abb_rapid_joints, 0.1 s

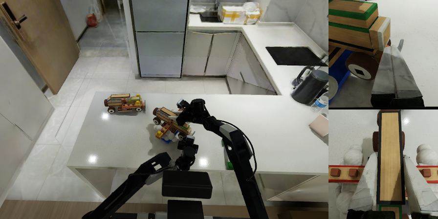R joints 26 142 -114 3 25 -17, 537 18 175, 49 73 -48, 83 -56 0, 31. L joints -55 151 -79 -64 41 -4, 431 -82 107, 96 -23 -16, -23 -97 0, 0. Camera -76 50 957, 64 2 -77, 4 -100 1
T_ROB_R: MoveAbsJ [26.4,142.3,-114.1,2.9,24.8,-17.1], vmax, fine, tool0;
T_ROB_R: g_MoveTo 30.8;
T_ROB_L: MoveAbsJ [-55.2,150.7,-78.7,-64.1,41.1,-3.6], vmax, fine, tool0;
T_ROB_L: g_MoveTo 0.0;

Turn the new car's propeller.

T_ROB_R: g_MoveTo 0.0;
T_ROB_L: MoveAbsJ [-55.2,153.5,-75.7,-69.0,40.5,-3.6], vmax, fine, tool0;
